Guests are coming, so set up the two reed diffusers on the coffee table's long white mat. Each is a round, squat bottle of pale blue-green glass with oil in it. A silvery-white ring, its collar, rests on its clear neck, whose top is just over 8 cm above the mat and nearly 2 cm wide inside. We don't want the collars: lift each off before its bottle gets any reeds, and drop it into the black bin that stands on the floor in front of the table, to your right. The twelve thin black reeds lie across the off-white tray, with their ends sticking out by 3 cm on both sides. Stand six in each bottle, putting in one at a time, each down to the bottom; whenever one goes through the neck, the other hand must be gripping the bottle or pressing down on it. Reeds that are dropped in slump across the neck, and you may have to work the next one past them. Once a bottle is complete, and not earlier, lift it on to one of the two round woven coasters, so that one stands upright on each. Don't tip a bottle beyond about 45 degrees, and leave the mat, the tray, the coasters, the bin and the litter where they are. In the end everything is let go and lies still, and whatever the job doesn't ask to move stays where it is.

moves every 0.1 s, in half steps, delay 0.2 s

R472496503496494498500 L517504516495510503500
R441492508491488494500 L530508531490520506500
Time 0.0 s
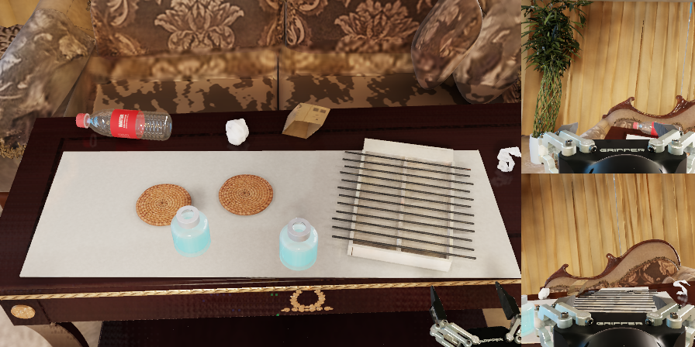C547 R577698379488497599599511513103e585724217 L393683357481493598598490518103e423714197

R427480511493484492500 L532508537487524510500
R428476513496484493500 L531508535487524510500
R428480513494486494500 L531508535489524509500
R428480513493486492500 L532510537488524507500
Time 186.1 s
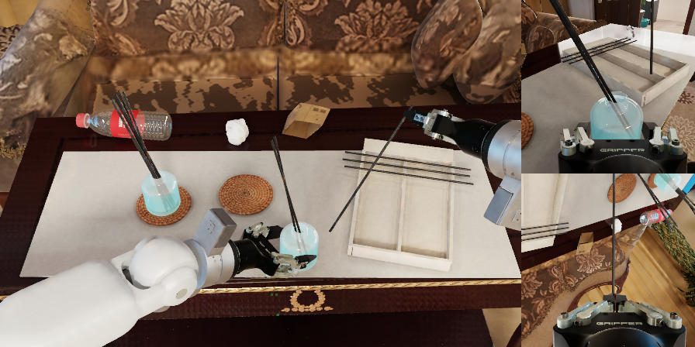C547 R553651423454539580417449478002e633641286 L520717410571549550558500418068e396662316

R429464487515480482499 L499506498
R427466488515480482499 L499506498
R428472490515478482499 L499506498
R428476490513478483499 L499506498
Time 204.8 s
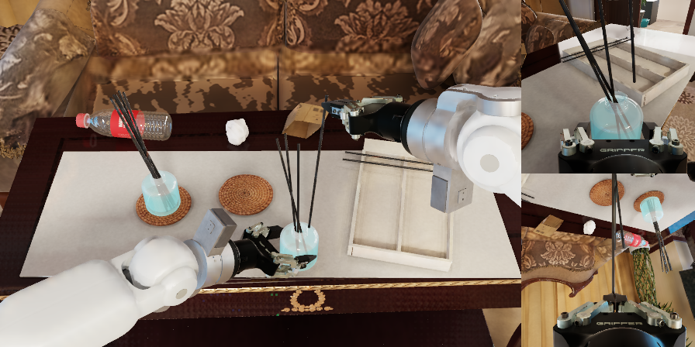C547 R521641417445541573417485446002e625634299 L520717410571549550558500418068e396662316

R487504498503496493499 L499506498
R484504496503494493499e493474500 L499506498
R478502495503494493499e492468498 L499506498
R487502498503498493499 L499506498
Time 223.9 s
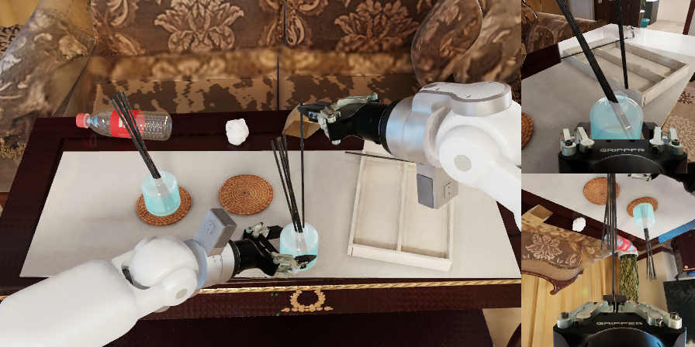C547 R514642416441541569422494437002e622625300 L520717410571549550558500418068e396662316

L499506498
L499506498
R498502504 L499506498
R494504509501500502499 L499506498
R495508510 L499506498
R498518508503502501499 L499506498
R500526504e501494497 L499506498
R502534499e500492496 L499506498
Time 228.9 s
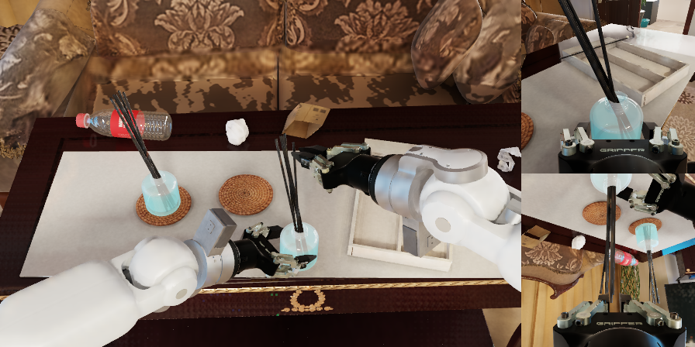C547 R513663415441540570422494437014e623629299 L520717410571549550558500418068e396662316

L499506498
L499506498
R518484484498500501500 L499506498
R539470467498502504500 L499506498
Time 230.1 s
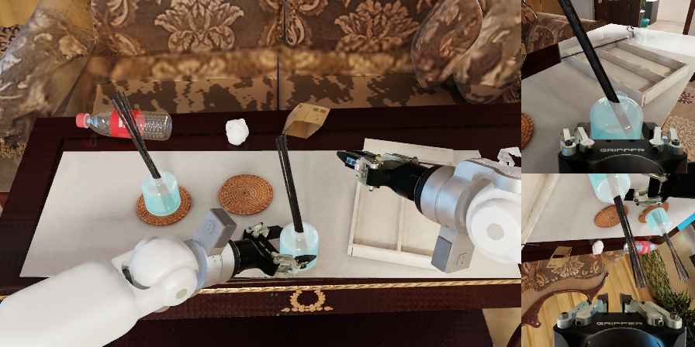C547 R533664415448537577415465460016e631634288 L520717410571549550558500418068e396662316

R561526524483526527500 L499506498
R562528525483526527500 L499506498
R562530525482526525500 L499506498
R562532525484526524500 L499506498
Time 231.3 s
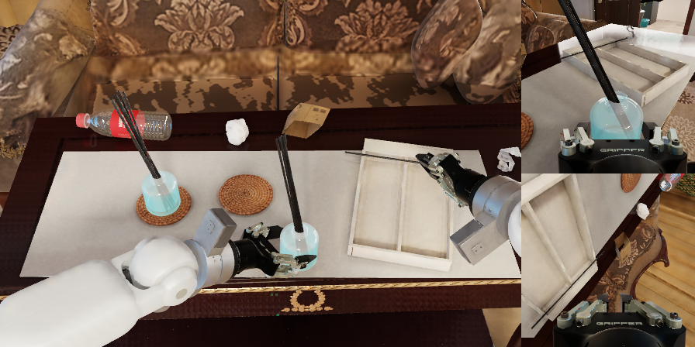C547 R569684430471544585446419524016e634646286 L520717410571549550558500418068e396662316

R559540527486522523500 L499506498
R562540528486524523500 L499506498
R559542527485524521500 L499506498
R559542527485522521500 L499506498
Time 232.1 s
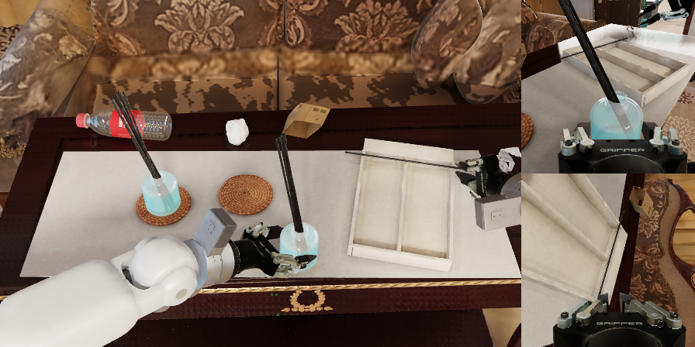C547 R591701441482554582488416553016e631651292 L520717410571549550558500418068e396662316

R534524517492514514500 L499506498
R535526516492514514500 L499506498
R527514509495508508500 L499506498
R520510509495508508500 L499506498
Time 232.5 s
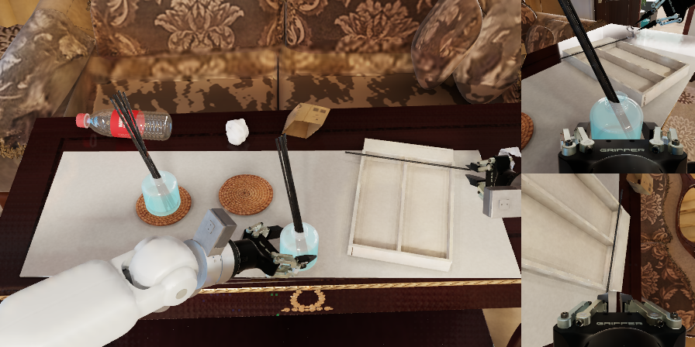C547 R597706444484557580500419558016e629654295 L520717410571549550558500418068e396662316

R520512509495508508500 L499506498
R519514507497506507500 L499506498
R518512506497506507500 L499506498
R515510505496506505500 L499506498
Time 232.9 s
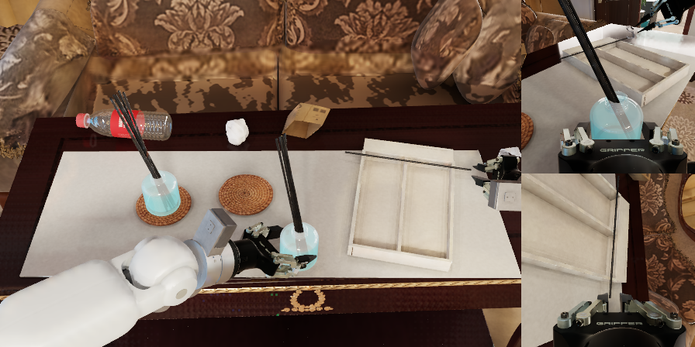C547 R601709446485559579508421561016e627655297 L520717410571549550558500418068e396662316

R513508506496506505500 L499506498
R514506508498506504500 L499506498
R514508508498504504500 L499506498
R509506504 L499506498
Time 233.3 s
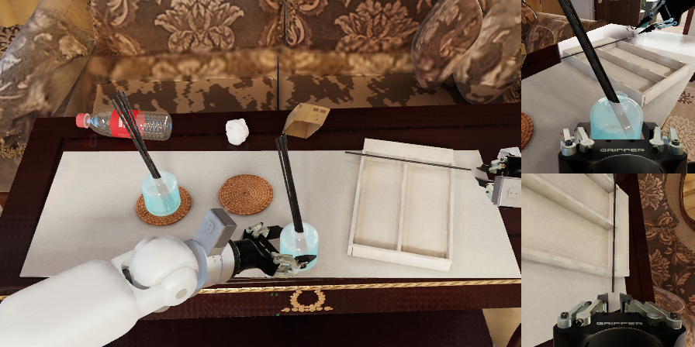C547 R604711447486561578512423562016e626655298 L520717410571549550558500418068e396662316

R505502501 L499506498
L499506498
L499506498
L499506498
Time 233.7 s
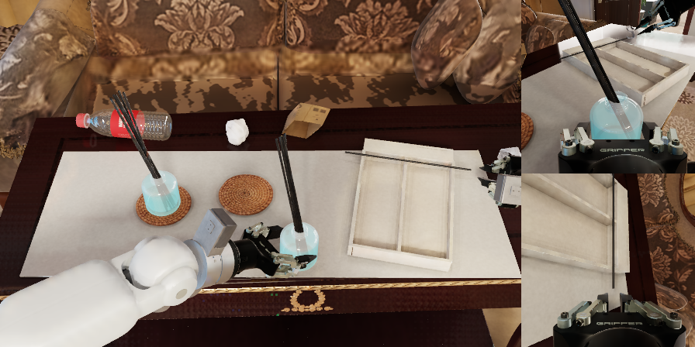C547 R605711448486561578514423563016e625656300 L520717410571549550558500418068e396662316

L499506498
L499506498
L499506498
L499506498
R490514518 L499506498
R479526539 L499506498
R476530541 L499506498
R486526532 L499506498
R498518520 L499506498
R498512513 L499506498
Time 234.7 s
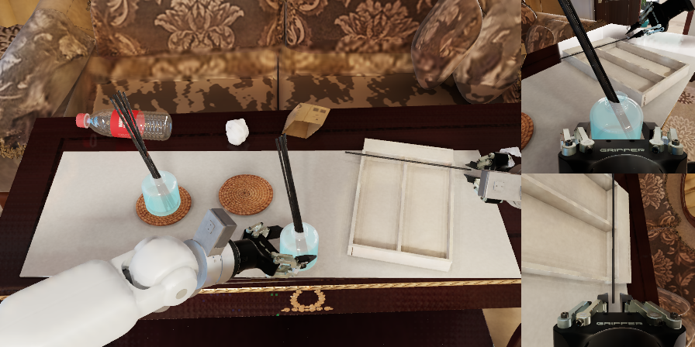C547 R601716454486561578514424563016e621658305 L520717410571549550558500418068e396662316

R503504505500502500485 L499506498
R503502501500502500485 L499506498
R503500501500500500492 L499506498
L499506498
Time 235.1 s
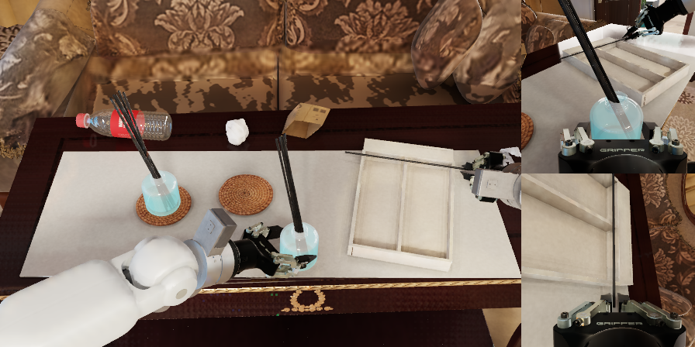C547 R600718456486561578515424563005e618659308 L520717410571549550558500418068e396662316

L499506498
L499506498
R501456483505494492499 L499506498
R504412467510486485499 L499506498
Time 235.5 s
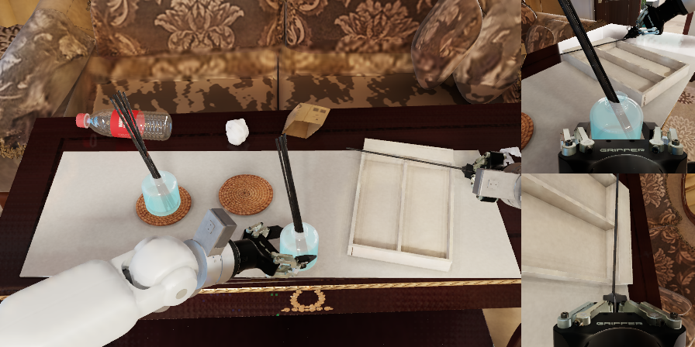C547 R600717456486561578515424563003e619658307 L520717410571549550558500418068e396662316

R497388476515480479499 L499506498
R483396487519476477499 L499506498
R474416488518474475499 L499506498
R478418490518474475499 L499506498
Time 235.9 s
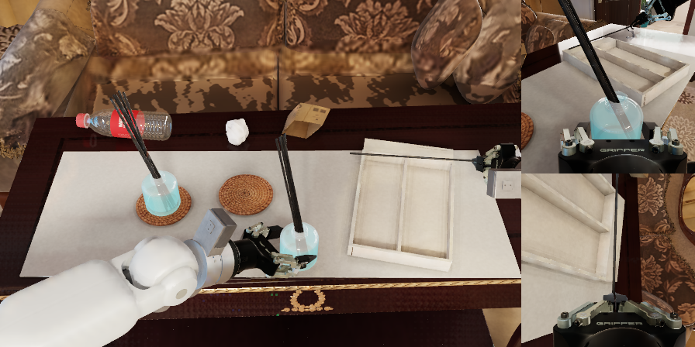C547 R601705451485558580499419559003e624653301 L520717410571549550558500418068e396662316

R485444498511484487499e509496488 L499506498
R495470503505496497499e502504496 L499506498
R498494501 L499506498
R501504497 L499506498
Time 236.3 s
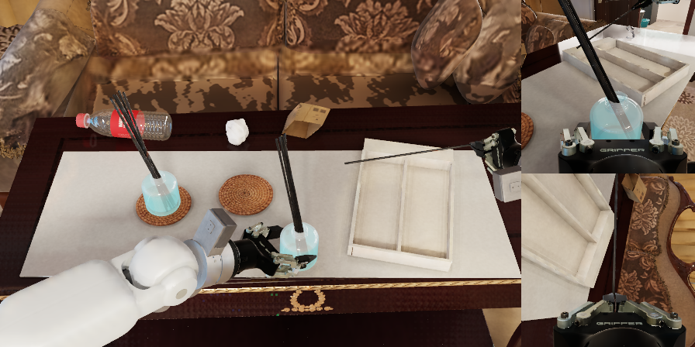C547 R597693449481553582481416550003e627650298 L520717410571549550558500418068e396662316

L499506498
L499506498
L499506498
L499506498
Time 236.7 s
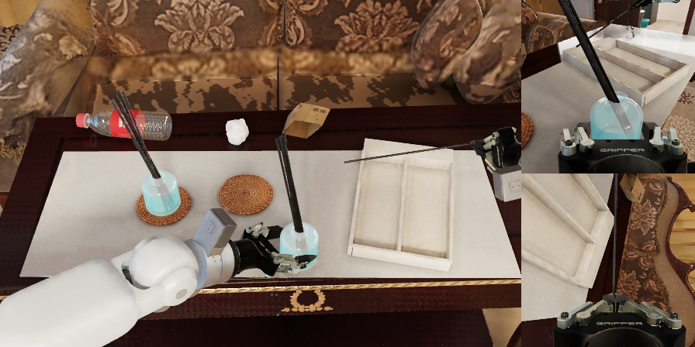C547 R597693449481553583481416550002e627651297 L520717410571549550558500418068e396662316

R489474493507490489499 L499506498
R476448487513480478499 L499506498
R463424485516476476499 L499506498
R458410486519474477499 L499506498
R453416480519474477499 L499506498
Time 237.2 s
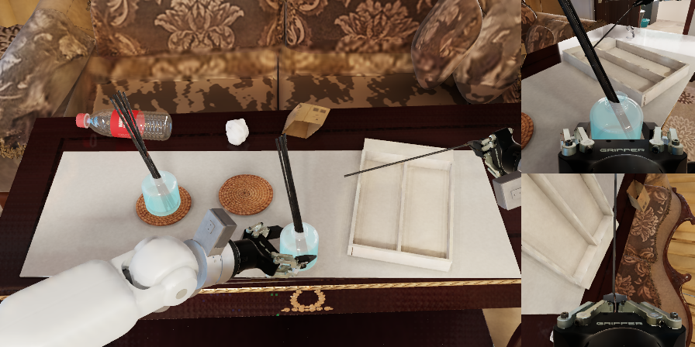C547 R594689447479552583468416544002e629649295 L520717410571549550558500418068e396662316

R453418477518476475499 L499506498
R446420472516476476499 L499506498
R443418472517476478499 L499506498
R447426471516478481499e508494486 L499506498
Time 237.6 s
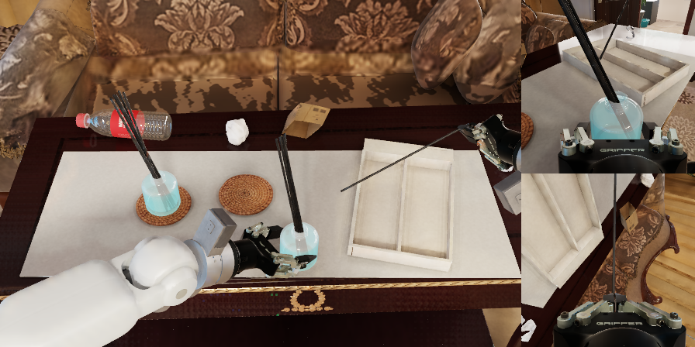C547 R585676442473547584446420527002e631646292 L520717410571549550558500418068e396662316

R450434472515480482499e507496489 L499506498
R452444471513482483499 L499506498
R451448469513482483499 L499506498
R448438468515482482499 L499506498
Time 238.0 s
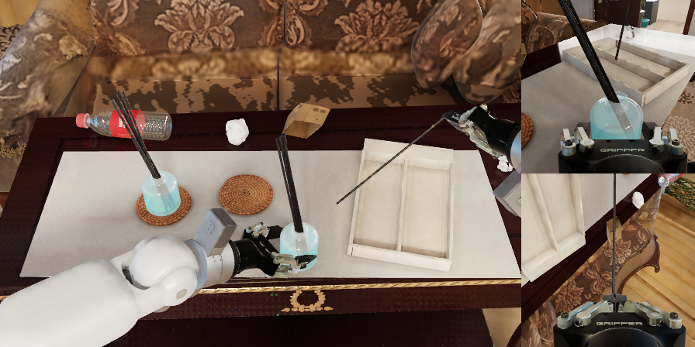C547 R575665436467543584432428510002e632644289 L520717410571549550558500418068e396662316

R448440468515482482499 L499506498
R446442469513482483499 L499506498
R446444469513482483499 L499506498
R443446472515480482499 L499506498
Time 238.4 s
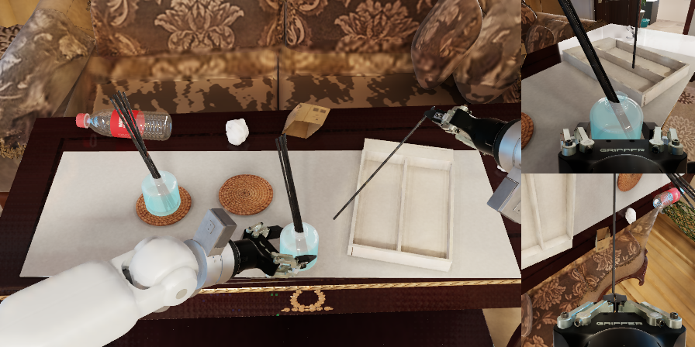C547 R565657430462542582422438495002e633642287 L520717410571549550558500418068e396662316

R438450475516480483499 L499506498
R437454477516482483499 L499506498
R434456477515482482499 L499506498
R431458479514480480499 L499506498
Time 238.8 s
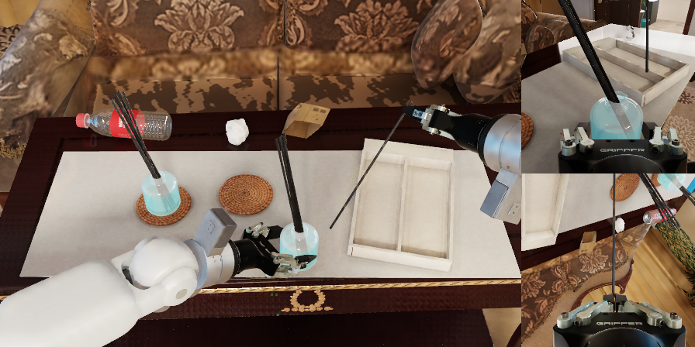C547 R554651424456540580416449480002e632640288 L520717410571549550558500418068e396662316

R430460482515480482499 L499506498
R431464486515480482499 L499506498
R430468489514480480499 L499506498
R430472489512480481499 L499506498
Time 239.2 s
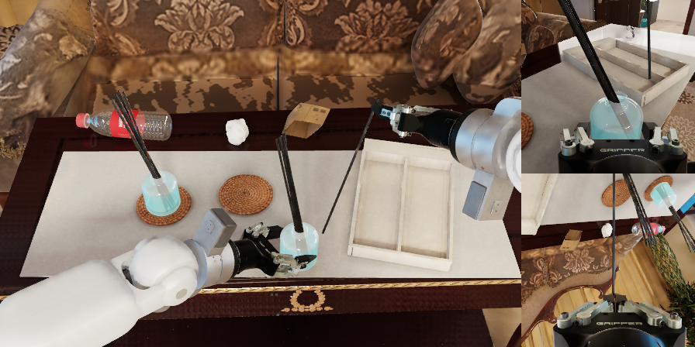C547 R540646421451540577414464464002e630638292 L520717410571549550558500418068e396662316

R433474489513482483499 L499506498
R439478492513484483499 L499506498
R447482490512484486499 L499506498
R457482491510488489499 L499506498
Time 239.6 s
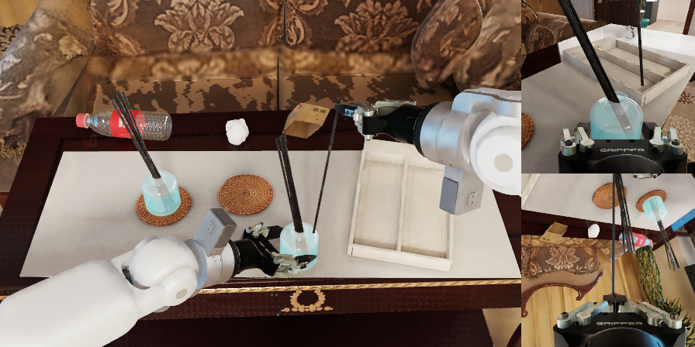C547 R526644418446541573416479450002e626635297 L520717410571549550558500418068e396662316

R479484496506494494499e491466501 L499506498
R478484495506494494499e492460498 L499506498
R484484496506496491499 L499506498
R481484495506494494499 L499506498
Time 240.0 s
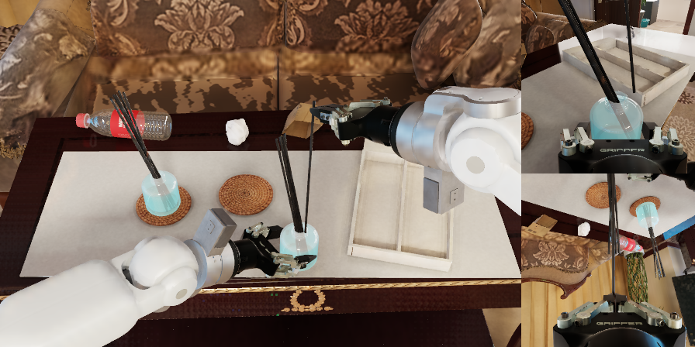C547 R518644417443542571419487443002e623631300 L520717410571549550558500418068e396662316

R482484494504494495499 L499506498
R486486497504496495499e492472498 L499506498
R485484498507496496499e492466495 L499506498
R486484497507496496499 L499506498
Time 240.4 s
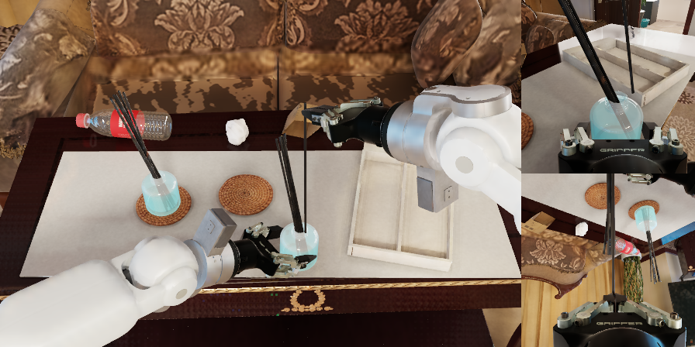C547 R515644416442543569421492439002e622628300 L520717410571549550558500418068e396662316

R485486495504496495499 L499506498
R491484496 L499506498
R497484499 L499506498
R501484502 L499506498
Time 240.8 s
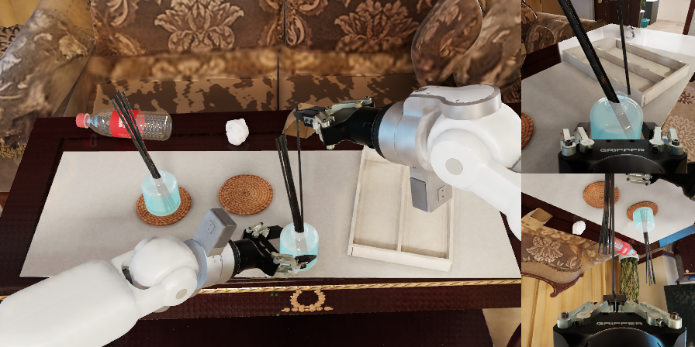C547 R512644415442543569422495437002e621625300 L520717410571549550558500418068e396662316

R501484502 L499506498
R501484502 L499506498
R500488500 L499506498
R500494500 L499506498
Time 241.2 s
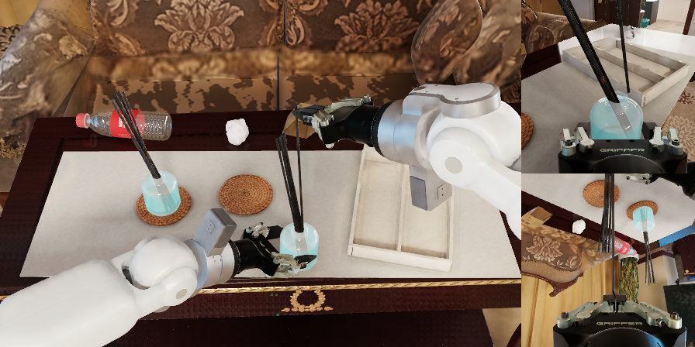C547 R512643415442543569422496437002e621624300 L520717410571549550558500418068e396662316

L499506498
L499506498
L499506498
L499506498
L499506498
R496502505 L499506498
R494506509503500501499 L499506498
R495510508 L499506498
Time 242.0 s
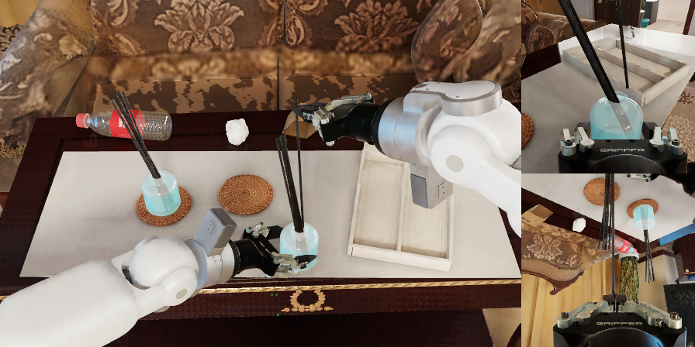C547 R512642415442542569422496437002e621624300 L520717410571549550558500418068e396662316

R496522505 L499506498
R496530500e499492498 L499506498
R499534498e501490495 L499506498
R502522496 L499506498
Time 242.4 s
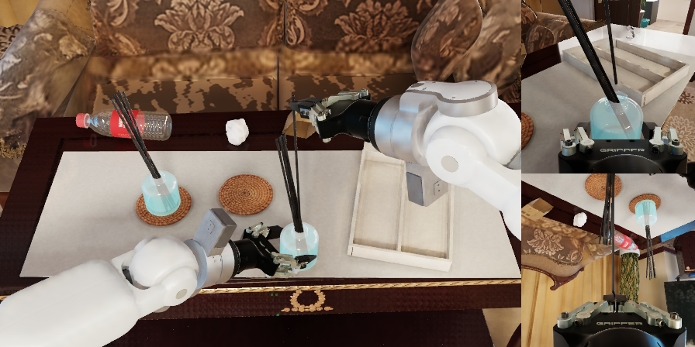C547 R511642417441541570422497437002e620623301 L520717410571549550558500418068e396662316

R500514496 L499506498
R501516497 L499506498
R501520497 L499506498
R503526498 L499506498
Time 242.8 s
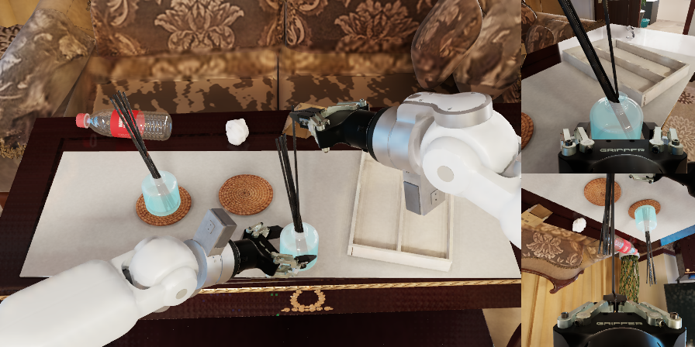C547 R511645416441541570423497437002e620623300 L520717410571549550558500418068e396662316

R503530498 L499506498
R501534497e502500496 L499506498
R501532497e502498496 L499506498
R500526496 L499506498
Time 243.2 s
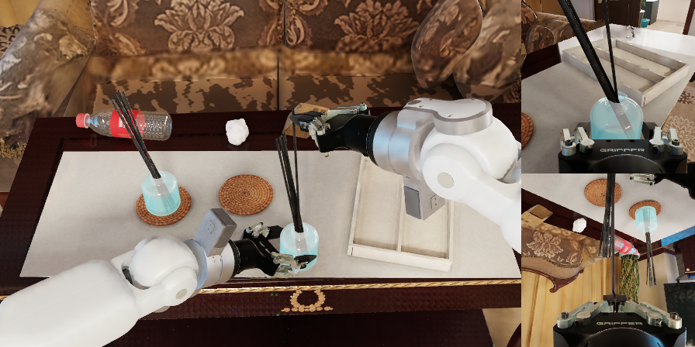C547 R511648416441541570422497437002e621623300 L520717410571549550558500418068e396662316

R500514496 L499506498
R502518496 L499506498
R501522497 L499506498
R501526497 L499506498
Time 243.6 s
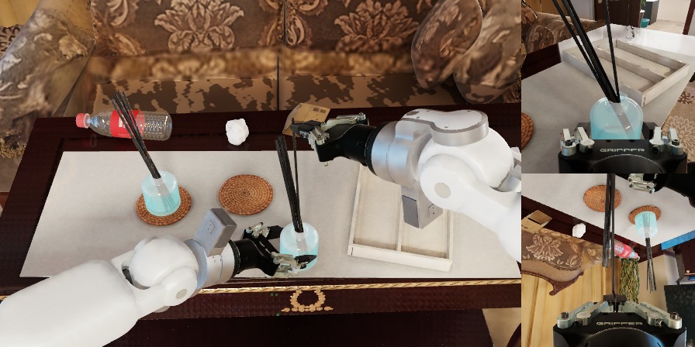C547 R511651416441541570423497437002e621623300 L520717410571549550558500418068e396662316

R503532498 L499506498
R503534498 L499506498
R502534496 L499506498
R502532496 L499506498
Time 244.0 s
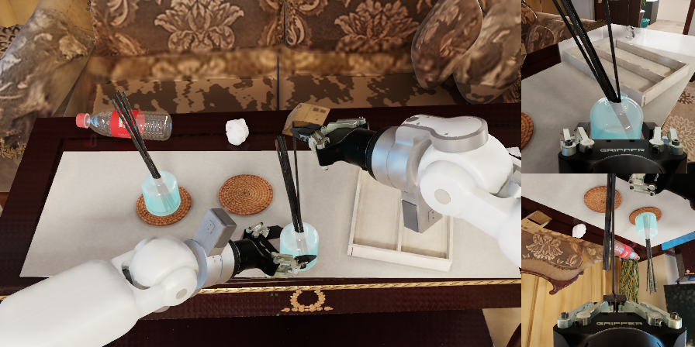C547 R511653415441540570423497437002e621624300 L520717410571549550558500418068e396662316

R503534498 L499506498
R503532498 L499506498
R502534496 L499506498
R502532496 L499506498
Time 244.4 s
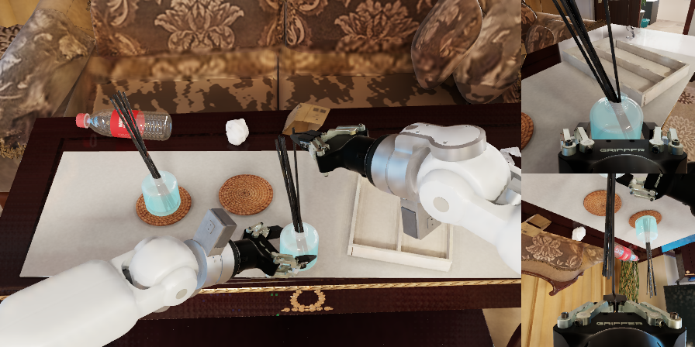C547 R511656415441540570423497437002e622625300 L520717410571549550558500418068e396662316

R502534496 L499506498
R503532498 L499506498
R503534498 L499506498
R502532496 L499506498
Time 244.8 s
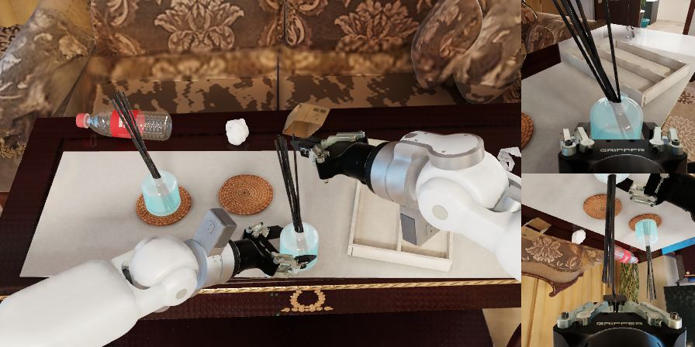C547 R512658415441540570423497437002e622626299 L520717410571549550558500418068e396662316

R502534496 L499506498
R501526497 L499506498
R502522499 L499506498
R502518499 L499506498
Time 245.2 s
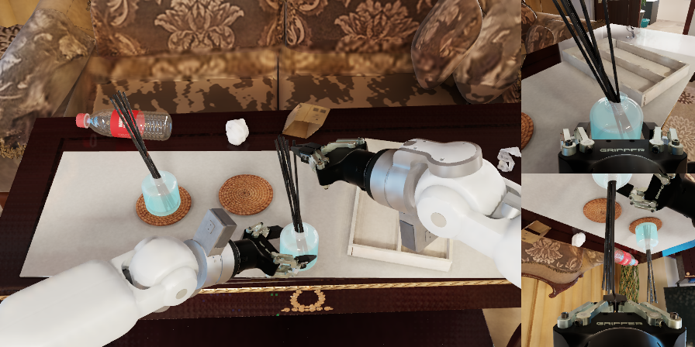C547 R512661414441541570423497437002e622627300 L520717410571549550558500418068e396662316

R502518499 L499506498
R502518499 L499506498
R502516499 L499506498
R502510499 L499506498
R502506499 L499506498
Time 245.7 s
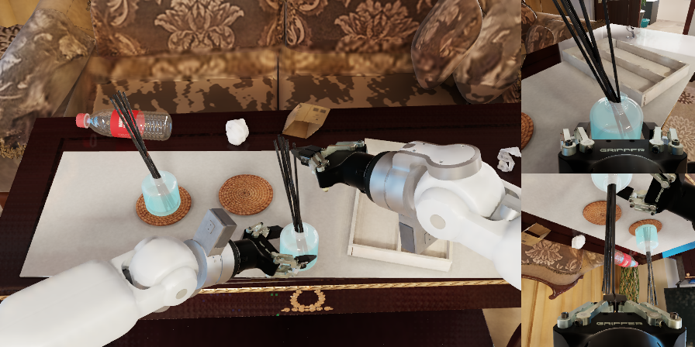C547 R512663414441541570423497437002e622627300 L520717410571549550558500418068e396662316

R502504499 L499506498
L499506498
L499506498
L499506498
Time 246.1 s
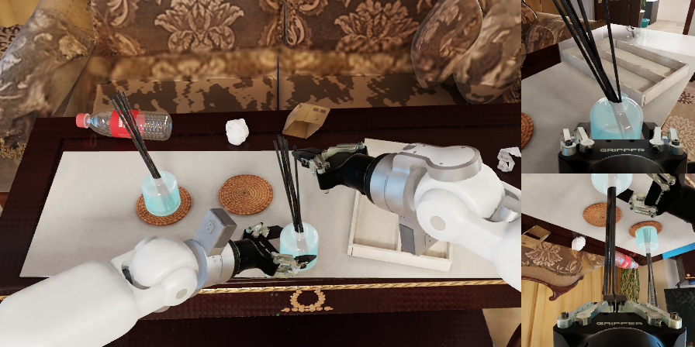C547 R512663414441541570422497437002e622627300 L520717410571549550558500418068e396662316

R500502500501500502515 L499506498
R500502500501500502515 L499506498
R499502498500500500511 L499506498
L499506498
L499506498
L499506498
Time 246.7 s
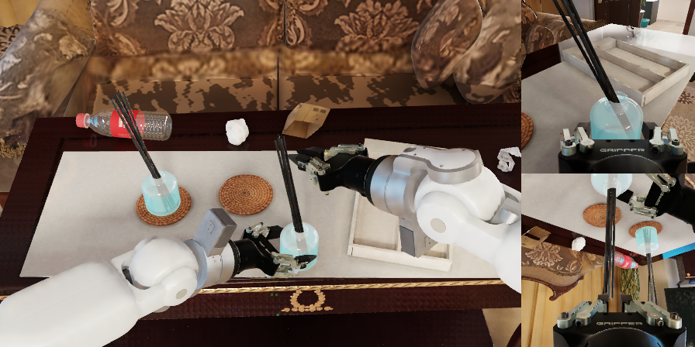C547 R512664414441541570422496437015e623628300 L520717410571549550558500418068e396662316

L499506498
R514484484 L499506498
R529470466 L499506498
R538460458503500501505 L499506498
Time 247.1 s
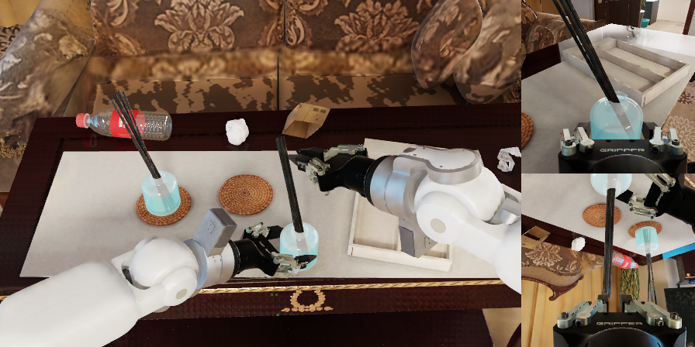C547 R512664414441541570422496437015e623628298 L520717410571549550558500418068e396662316

R536462455503500501505 L499506498
R537476454503500501510 L499506498
R536482452503498501507 L499506498
R540488450502498499510 L497484499
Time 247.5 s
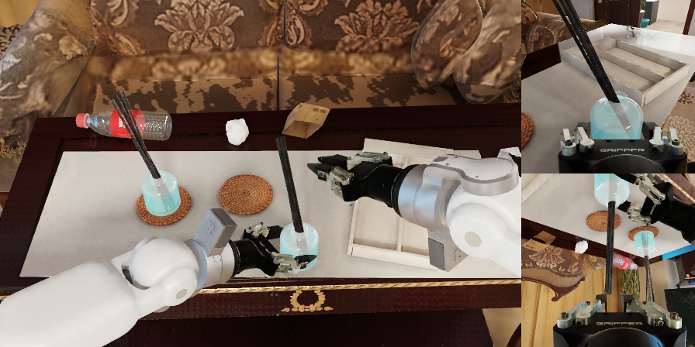C547 R520660405442542570422496438020e630629289 L520717410571549550558500418068e396662316

R541490452502500499507 L497460502
R539490453503500501511 L487452522500492500490
R539490453503500501508 L481446542503484498490
R541490452503500501511 L473468552503480498490
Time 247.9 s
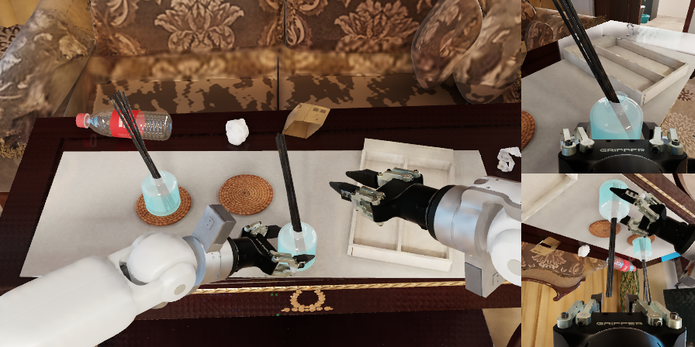C547 R529660396442542570422496437032e636633278 L518715411570551550559499419068e396661316

R539490453503498501507 L471482555503480498490
R539490453500500500511 L467492557502478499490
R542490453500500500508 L465492559502478499490
R523486472503498501505 L468490559502478499490
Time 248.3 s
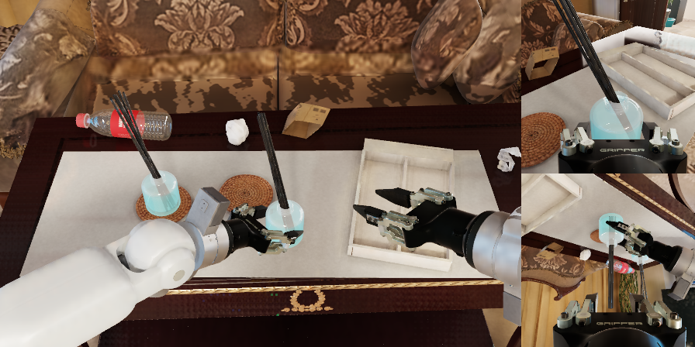C547 R537660386442542570422496437044e640638265 L512711420562551560569500428068e397661317

R508488493 L466490560502478499490
R497488499 L467490557503478498490
R498488501 L464490560503478498490
R498488501 L482488536501488497490
